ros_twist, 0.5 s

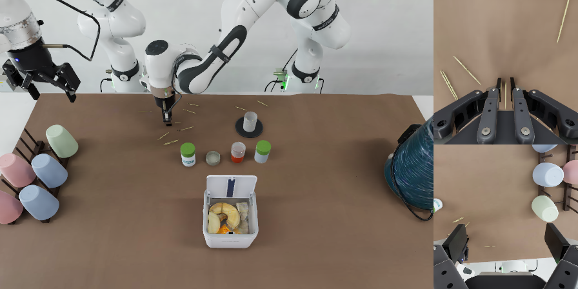R 541 -407 372, 1 0 -100, -9 -100 0, 88. L 303 -190 13, 0 0 -100, -99 -11 0, 17. Camera 1058 -30 889, -59 3 -81, 1 100 2

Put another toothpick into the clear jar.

right_twist: {linear: {x: 0.000, y: 0.000, z: 0.000}, angular: {x: 0.00, y: 0.00, z: 0.00}}
right_gripper: {position: 0.088}
left_twist: {linear: {x: -0.001, y: 0.027, z: 0.105}, angular: {x: -0.17, y: 0.02, z: -0.08}}
left_gripper: {position: 0.000}
